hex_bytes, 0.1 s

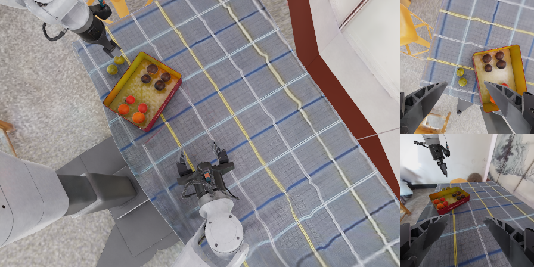R -9 693 100, -25 46 85, 96 0 28, 75. L -293 722 433, 11 99 12, 72 0 -69, 78. Camera 878, 0 98 20, 100 0 0

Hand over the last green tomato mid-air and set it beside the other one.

7FC7FD8008008008000C580A81A7E27FB80B80300D
